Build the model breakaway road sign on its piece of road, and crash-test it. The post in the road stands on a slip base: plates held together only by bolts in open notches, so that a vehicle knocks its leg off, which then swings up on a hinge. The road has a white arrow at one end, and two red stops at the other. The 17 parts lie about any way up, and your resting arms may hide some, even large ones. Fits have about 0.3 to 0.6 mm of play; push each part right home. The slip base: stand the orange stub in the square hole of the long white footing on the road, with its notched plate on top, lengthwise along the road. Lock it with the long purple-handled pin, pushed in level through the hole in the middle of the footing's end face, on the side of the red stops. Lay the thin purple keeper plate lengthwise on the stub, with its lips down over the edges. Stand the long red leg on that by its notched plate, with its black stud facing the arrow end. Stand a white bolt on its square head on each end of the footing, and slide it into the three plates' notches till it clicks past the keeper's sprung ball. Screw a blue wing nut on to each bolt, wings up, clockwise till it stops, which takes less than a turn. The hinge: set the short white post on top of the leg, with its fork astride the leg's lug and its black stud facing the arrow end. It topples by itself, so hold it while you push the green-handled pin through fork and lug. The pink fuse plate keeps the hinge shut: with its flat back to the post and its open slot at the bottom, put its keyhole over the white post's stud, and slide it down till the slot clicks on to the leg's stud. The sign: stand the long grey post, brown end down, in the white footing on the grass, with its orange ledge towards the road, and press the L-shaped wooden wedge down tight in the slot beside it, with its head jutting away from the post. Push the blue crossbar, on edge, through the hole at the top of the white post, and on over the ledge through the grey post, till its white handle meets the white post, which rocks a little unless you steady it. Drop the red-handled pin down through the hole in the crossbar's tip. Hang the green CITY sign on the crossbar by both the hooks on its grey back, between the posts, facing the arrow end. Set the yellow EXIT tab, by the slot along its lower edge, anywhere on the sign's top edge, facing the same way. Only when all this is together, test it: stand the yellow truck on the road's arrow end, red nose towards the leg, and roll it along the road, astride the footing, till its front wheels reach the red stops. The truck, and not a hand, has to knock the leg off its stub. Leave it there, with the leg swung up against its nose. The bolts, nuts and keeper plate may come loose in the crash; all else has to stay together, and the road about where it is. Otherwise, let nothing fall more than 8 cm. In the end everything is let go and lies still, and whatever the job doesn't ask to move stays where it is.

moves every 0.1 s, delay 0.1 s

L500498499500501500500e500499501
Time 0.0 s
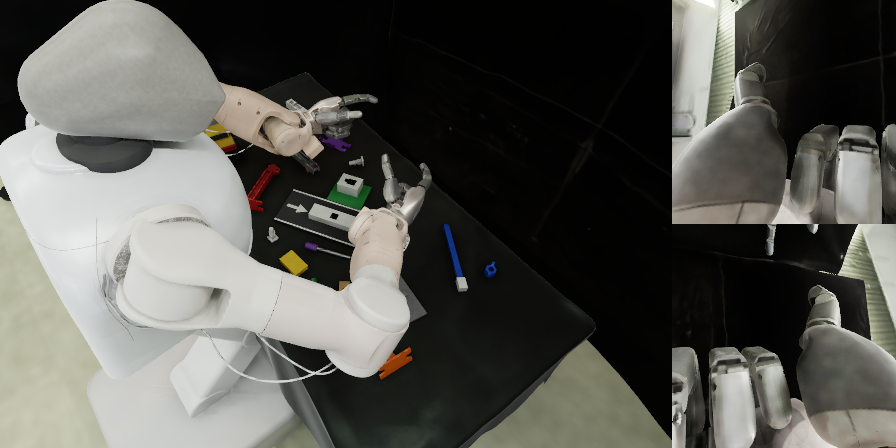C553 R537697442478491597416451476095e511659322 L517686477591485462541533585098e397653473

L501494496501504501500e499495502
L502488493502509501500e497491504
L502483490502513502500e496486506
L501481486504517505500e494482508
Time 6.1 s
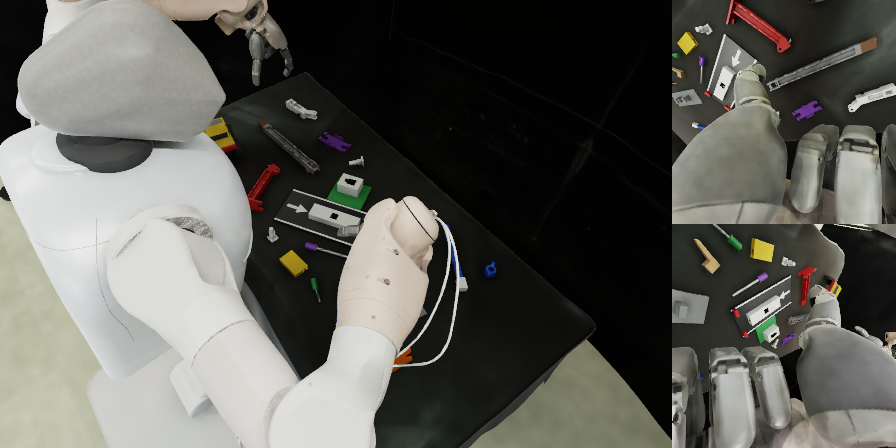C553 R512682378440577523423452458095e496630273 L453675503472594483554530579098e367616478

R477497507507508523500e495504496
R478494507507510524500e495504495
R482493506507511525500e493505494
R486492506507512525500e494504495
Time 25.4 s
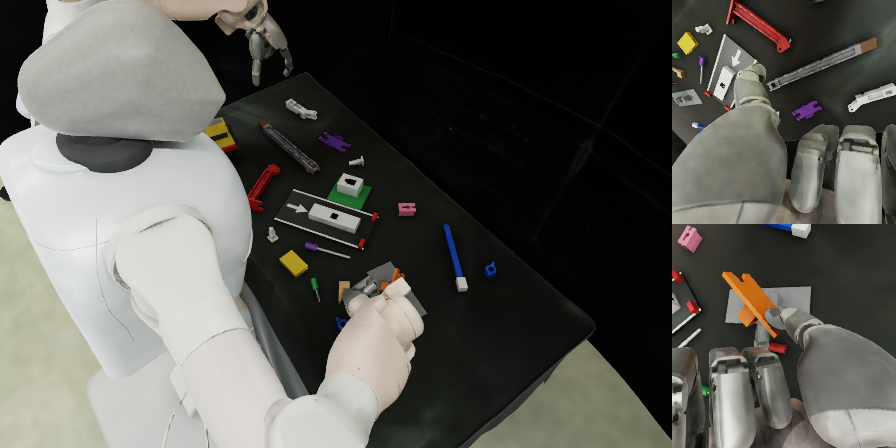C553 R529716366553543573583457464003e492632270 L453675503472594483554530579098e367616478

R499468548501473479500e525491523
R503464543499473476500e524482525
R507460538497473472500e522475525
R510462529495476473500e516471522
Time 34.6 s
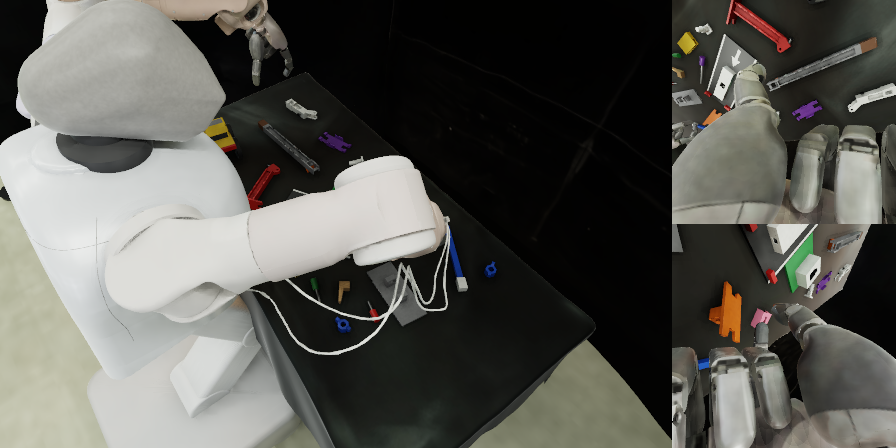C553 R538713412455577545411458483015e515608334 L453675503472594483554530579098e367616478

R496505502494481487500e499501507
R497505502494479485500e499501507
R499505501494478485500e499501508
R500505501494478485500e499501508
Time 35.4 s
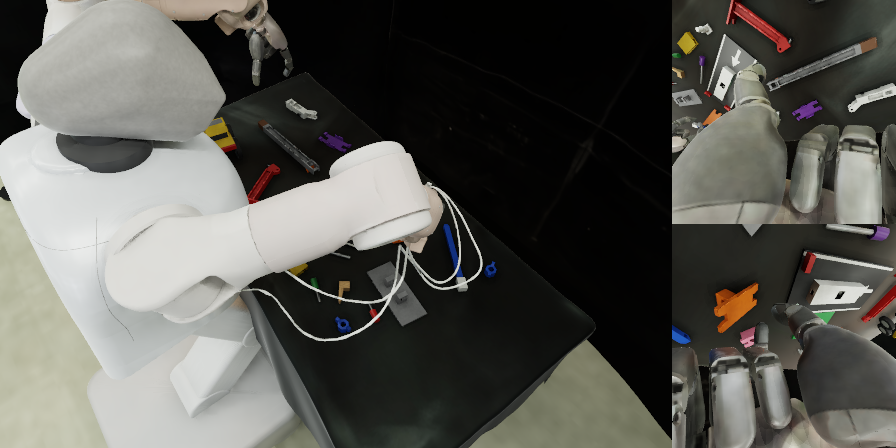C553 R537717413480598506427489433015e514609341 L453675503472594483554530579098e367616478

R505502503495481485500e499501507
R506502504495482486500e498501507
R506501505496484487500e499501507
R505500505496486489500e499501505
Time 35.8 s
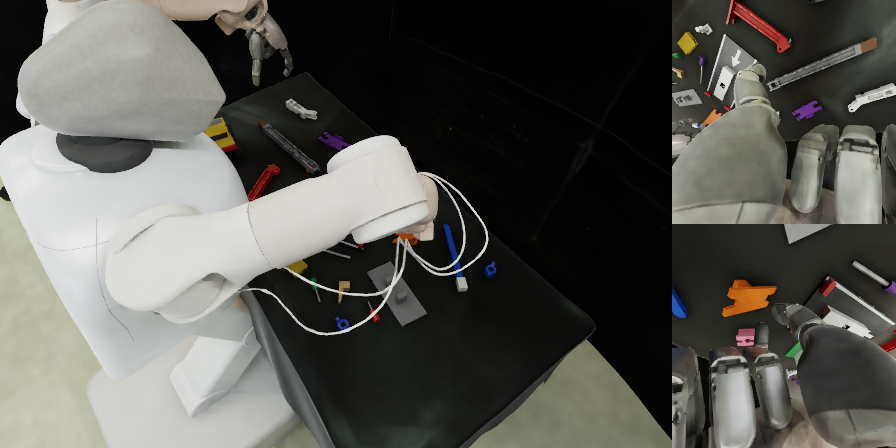C553 R539719415502600496447497415015e513609343 L453675503472594483554530579098e367616478

R505499505497488490500e499501504
R504500503498490492500e499500504
R503500503499493494500e499500503
R501500502499496497500e500500502
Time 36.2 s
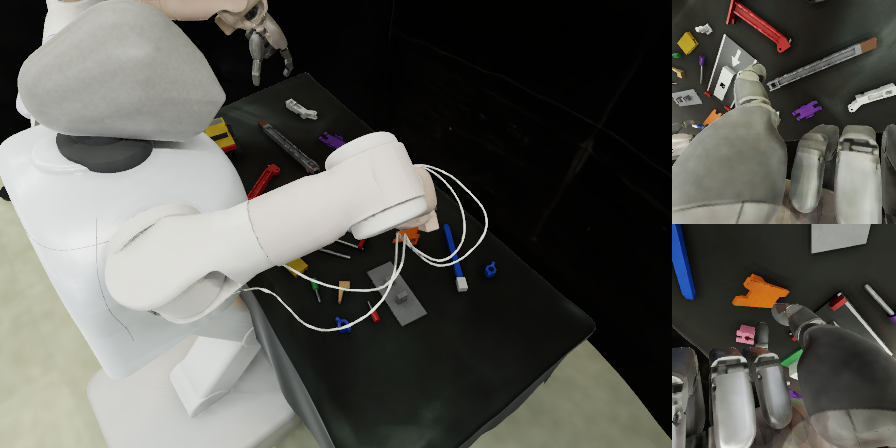C553 R541718416517598493462500408015e513610345 L453675503472594483554530579098e367616478

Re500500500
hold
hold
hold
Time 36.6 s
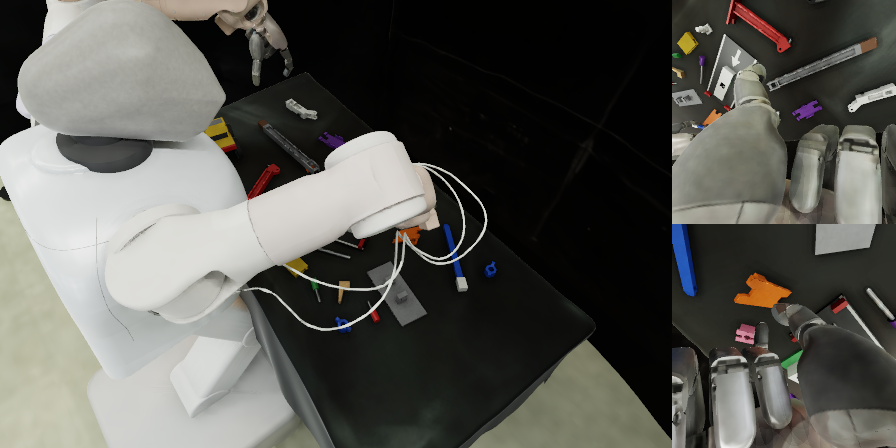C553 R541718416518598493464500407015e513610346 L453675503472594483554530579098e367616478

hold
R502506500500500500536
R503512499500500500536
R502514499500499500519
R502513499
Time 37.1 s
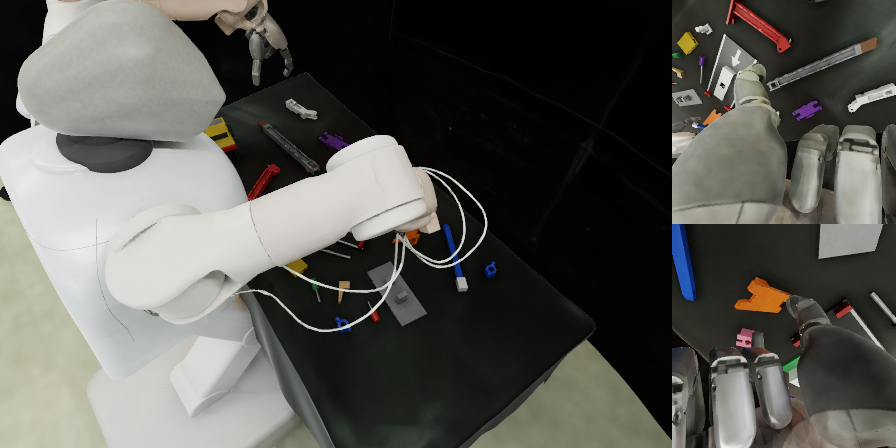C553 R542722416518598493464500407049e513612346 L453675503472594483554530579098e367616478

R501512500
R501512500
R502511500
R501506500
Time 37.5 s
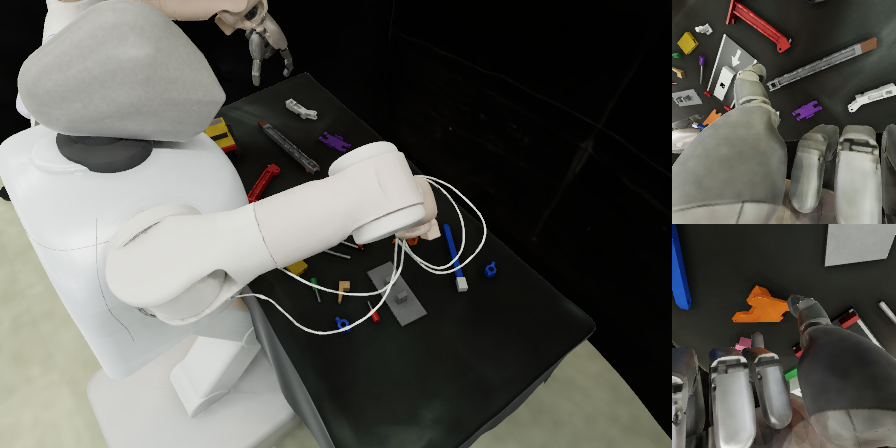C553 R543727416518598493464500407051e513616348 L453675503472594483554530579098e367616478

R500506500
R501508500
R501507500
R501506500
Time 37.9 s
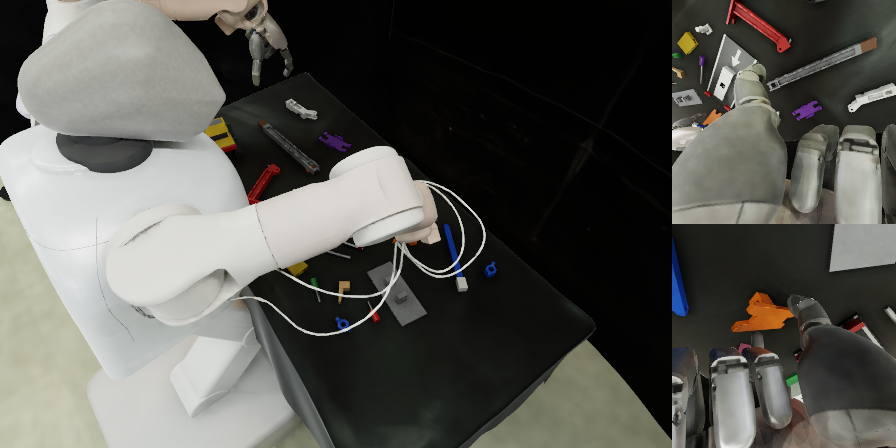C553 R544730416518598493464500407051e514619348 L453675503472594483554530579098e367616478

R501506500
R500504500
R500501500500500500481
R500500501500500500481
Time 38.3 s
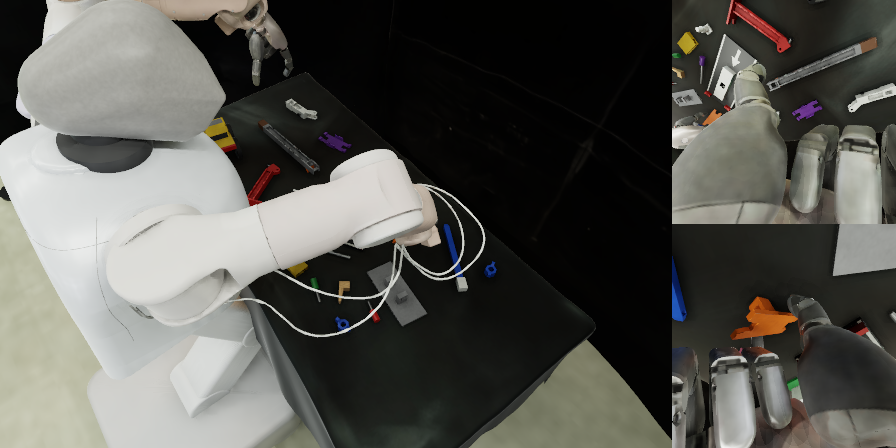C553 R544732415518598493464500407047e514620349 L453675503472594483554530579098e367616478

R500500501500500500494
hold
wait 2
R500500500500500500486
R500500500500500500486
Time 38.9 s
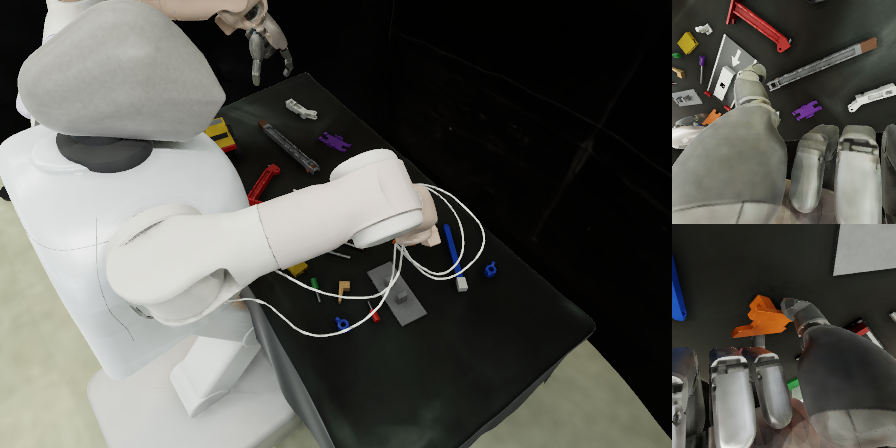C553 R544732415519598493464500407037e514620349 L453675503472594483554530579098e367616478

R500498500500500500486
R500496500
R500491500
R500487499
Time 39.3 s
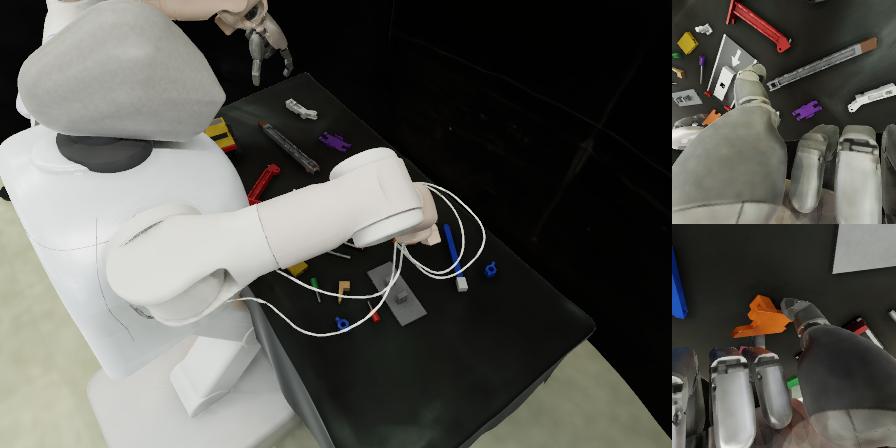C553 R544731416519598493465500407037e514619349 L453675503472594483554530579098e367616478

R501486499
R501490500
R500496500
hold
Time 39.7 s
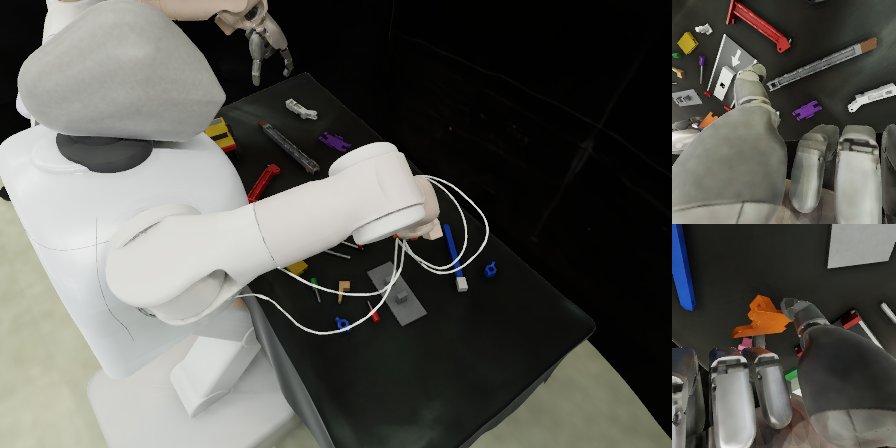C553 R544726416519598493465500407037e514616347 L453675503472594483554530579098e367616478

hold
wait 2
R474497507504501511490e502500494
R425484523510501530490e505500483
R418474527512500532490e505500481
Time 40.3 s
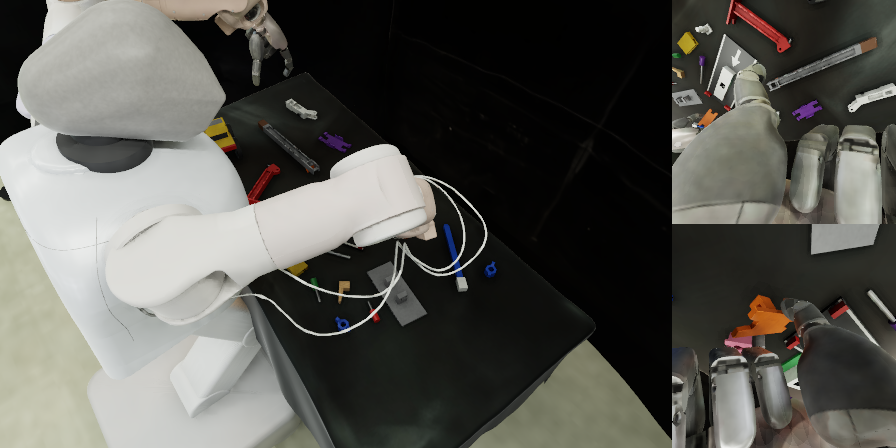C553 R533724418504600497464499407037e514616346 L453675503472594483554530579098e367616478

R462484512506500515490e502499491
R494497502
hold
hold
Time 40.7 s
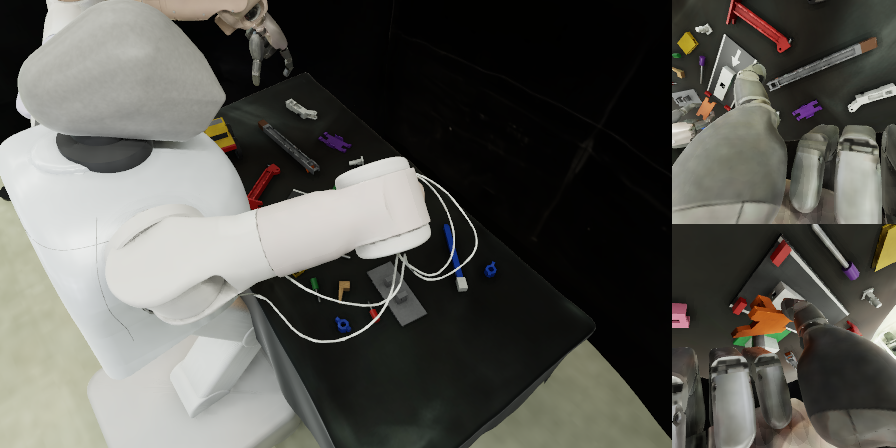C553 R519719423484599505464498407037e515616342 L453675503472594483554530579098e367616478

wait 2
R485504506503500506490e501509500
R454511518508500519490e504529500
R438513523512501527490e504544498
R453508517510502522490e502536497
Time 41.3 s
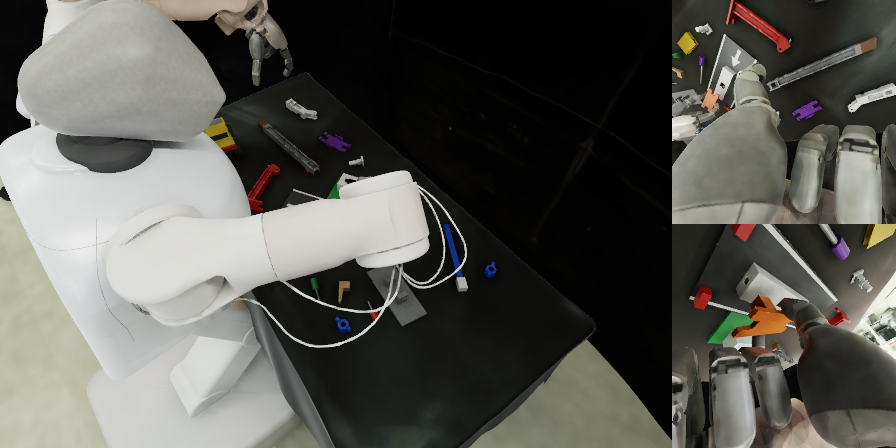C553 R506722428465593513464500407037e516622342 L453675503472594483554530579098e367616478

R482503506504501509490e501515498
R497500501
hold
hold
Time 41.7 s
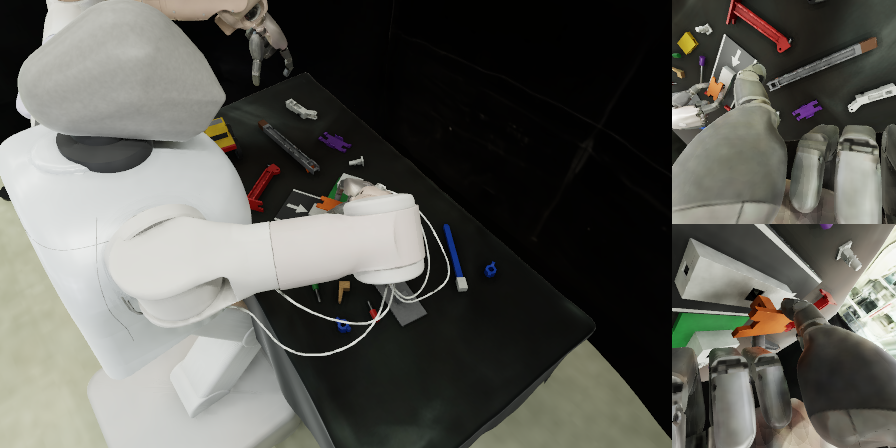C553 R498723431453586519463500407037e516630341 L453675503472594483554530579098e367616478

hold
R501501500
R501503500
R500504500
R500503500
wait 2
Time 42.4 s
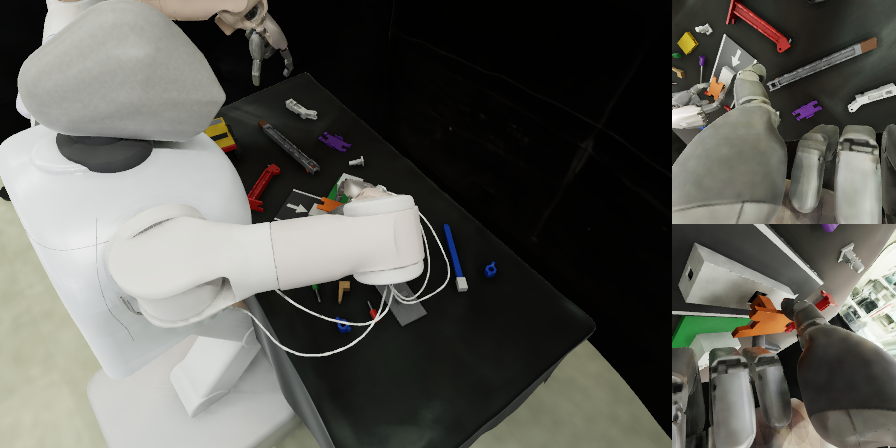C553 R498724431453586519462500407037e516631341 L453675503472594483554530579098e367616478

R500502500
R500503500
R500503500
R500504500
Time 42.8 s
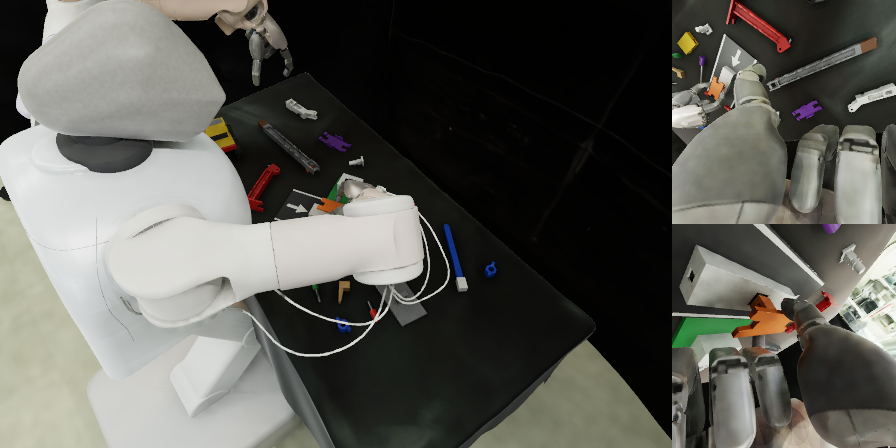C553 R498725431453586519463500407037e516632342 L453675503472594483554530579098e367616478

R500504500
R500503500
hold
hold
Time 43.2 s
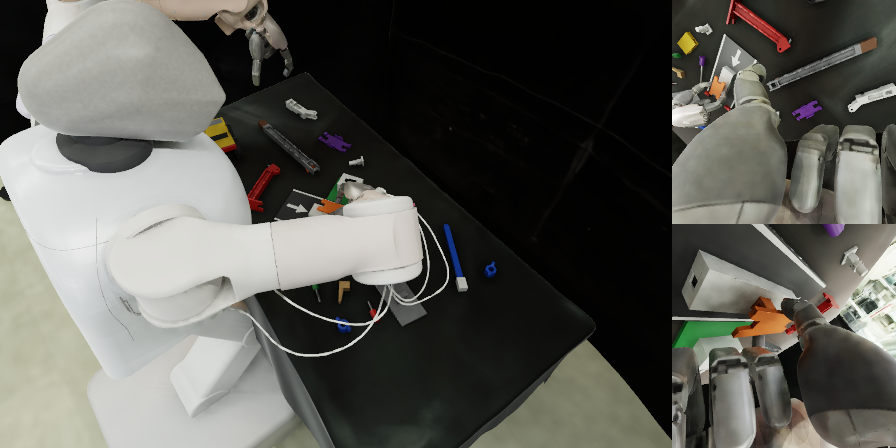C553 R498726431453586519463500407037e516633342 L453675503472594483554530579098e367616478

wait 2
R500502500500499501490
R500503500
R500504500
R500504500
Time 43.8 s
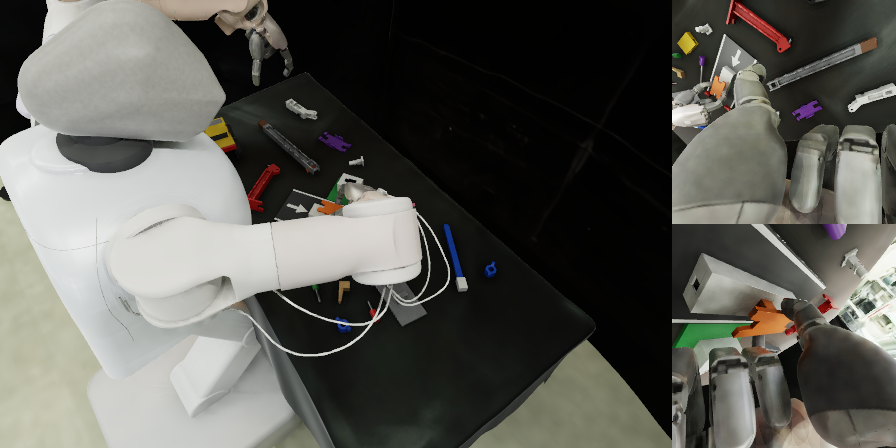C553 R498727431453586519464500407037e516633343 L453675503472594483554530579098e367616478

R500504500
R500504500
R500502500
R500502500
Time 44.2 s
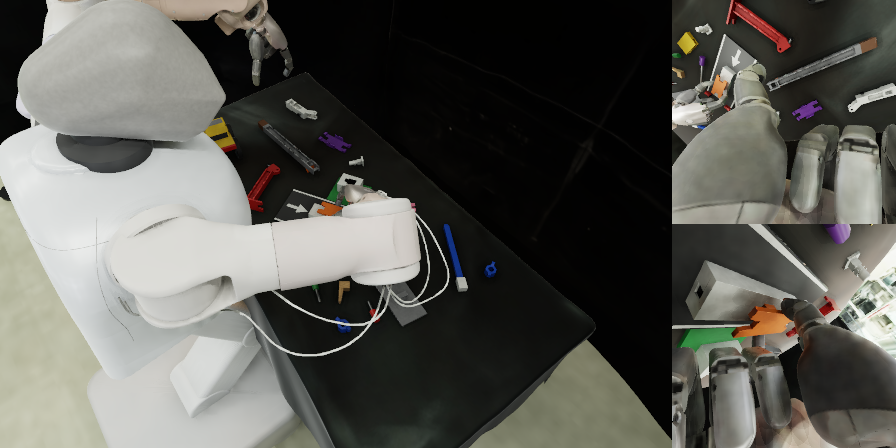C553 R498729431453586519463500407037e516635343 L453675503472594483554530579098e367616478

R500503500
R500504500
R500504500
R500502500
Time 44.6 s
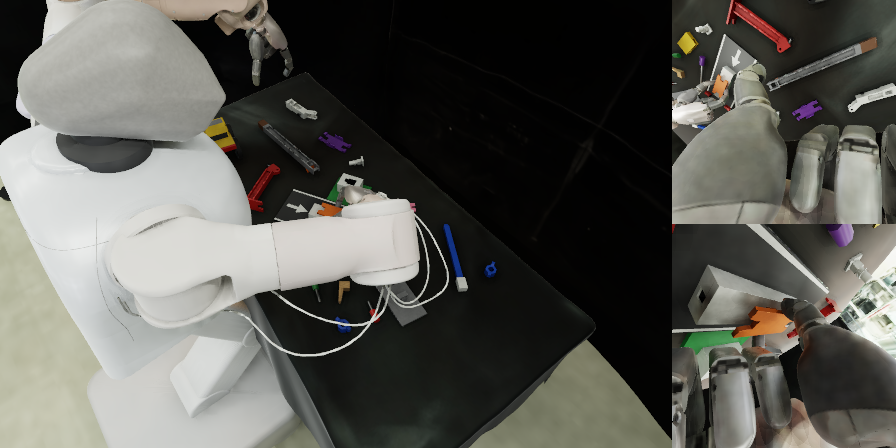C553 R498730431453586519463500407037e516635343 L453675503472594483554530579098e367616478

R500502500
hold
R500502500
hold
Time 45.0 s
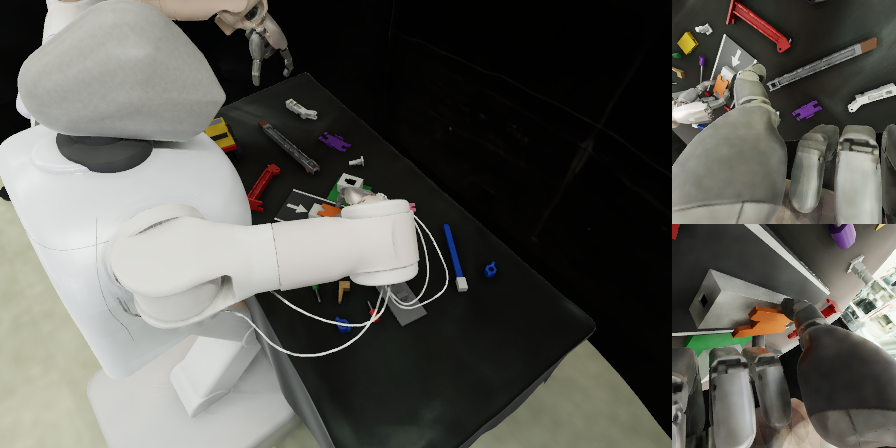C553 R498731431452586519463500407037e516636344 L453675503472594483554530579098e367616478

hold
hold
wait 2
R500501500500500500517
R500501500500500500517
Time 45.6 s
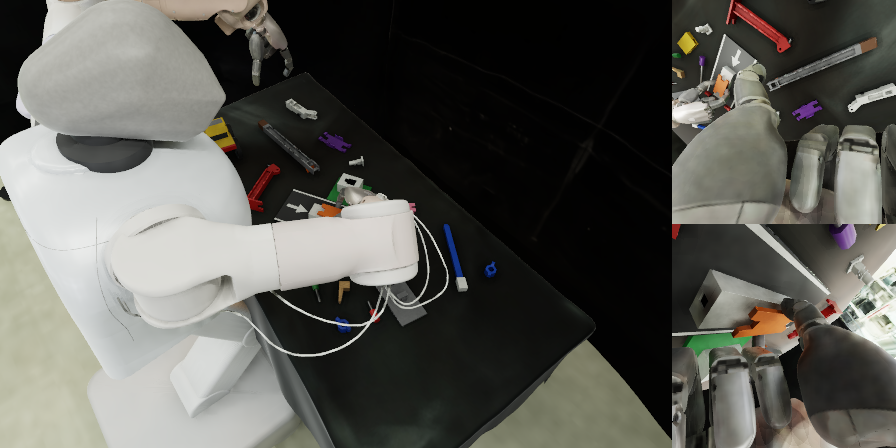C553 R498731431452586519464500407037e515636344 L453675503472594483554530579098e367616478

R500501500500500500510
hold
hold
hold
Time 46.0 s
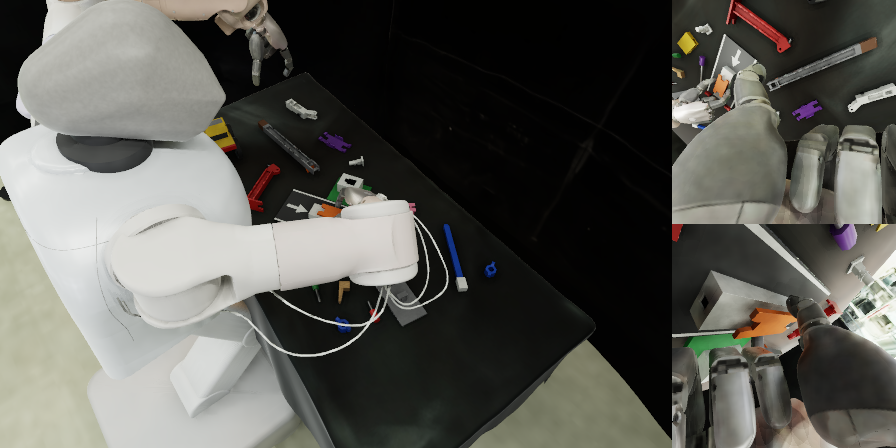C553 R498731431452586519464500407048e515636344 L453675503472594483554530579098e367616478

hold
R501499500
R502497499
R503493498
R505490497
R506489497
R506489497
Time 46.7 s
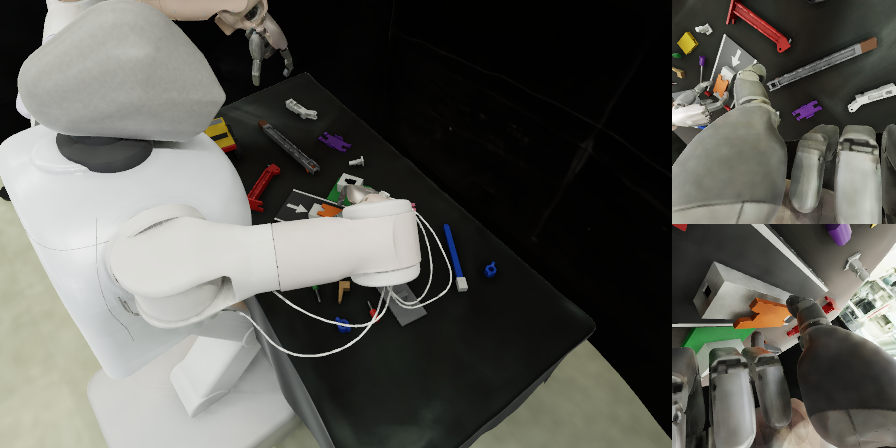C553 R500728431453586519464501407048e516634342 L453675503472594483554530579098e367616478

R505492498
R502496499
hold
hold
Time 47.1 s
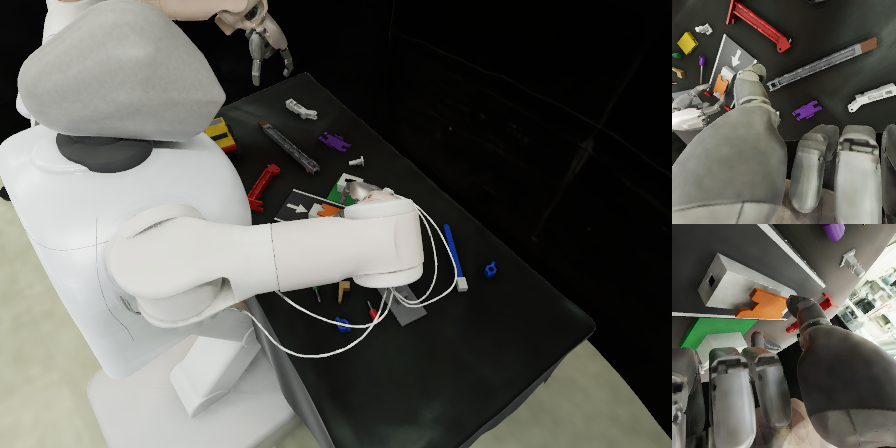C553 R501725430453586519464501407048e517632341 L453675503472594483554530579098e367616478

hold
R500492499e501495496
R500478499e502486491
R501475500e502484490
R502487501e501492495
